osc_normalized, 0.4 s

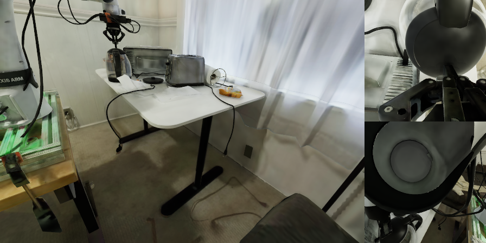R 450 461 209, 4 18 -98, -95 32 2, 1. Camera 117 -644 273, 56 67 -49, 78 -62 5

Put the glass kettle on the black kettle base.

[-0.083, -0.211, 0.219, 0.006, -0.001, -0.004, 0.02]
